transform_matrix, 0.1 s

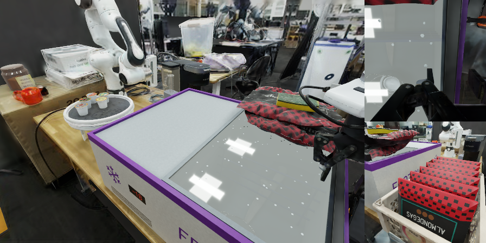R 253 218 259, -1 -1 -100, -98 -21 1, 51. Camera 258 629 553, 68 -53 -50, -62 -78 -1
matrix: 0.206 -0.978 -0.014 0.253 -0.979 -0.206 -0.006 0.218 0.003 0.015 -1.000 0.259; gripper: 0.051

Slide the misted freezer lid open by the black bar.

matrix: 0.222 -0.975 -0.003 0.258 -0.975 -0.222 -0.001 0.218 0.000 0.003 -1.000 0.258; gripper: 0.050
